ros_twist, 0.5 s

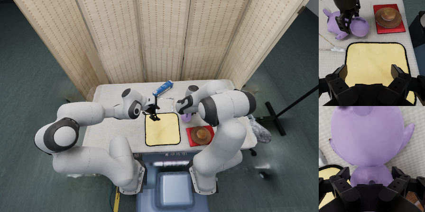R 439 -176 53, -1 0 -100, -31 -95 1, 85. L 353 55 193, 2 -57 -82, -100 -3 0, 85. Camera -172 40 1135, 53 1 -85, 0 -100 -1

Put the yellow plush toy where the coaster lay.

right_twist: {linear: {x: 0.001, y: 0.001, z: 0.180}, angular: {x: 0.00, y: 0.00, z: 0.00}}
right_gripper: {position: 0.085}
left_twist: {linear: {x: 0.000, y: 0.000, z: 0.000}, angular: {x: 0.00, y: 0.00, z: 0.00}}
left_gripper: {position: 0.085}
